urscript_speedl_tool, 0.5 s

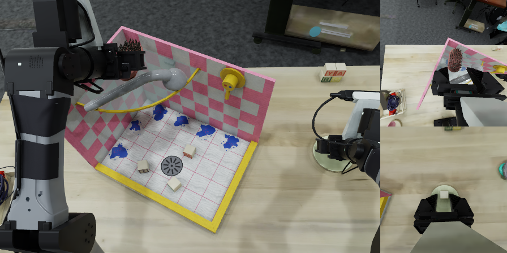R 358 814 383, 2 85 53, 100 2 -6, 43. L -197 493 454, 16 72 68, 99 -11 -12, 73. Camera 843, -7 87 49, 100 7 0

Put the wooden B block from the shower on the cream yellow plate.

speedl(in_tool([0.014, -0.057, -0.077, 0.07, 0.01, -0.09]), a=5) # right
rq_move(135) # right
speedl(in_tool([0.000, 0.000, 0.000, 0.00, 0.00, 0.00]), a=5) # left
rq_move(57) # left
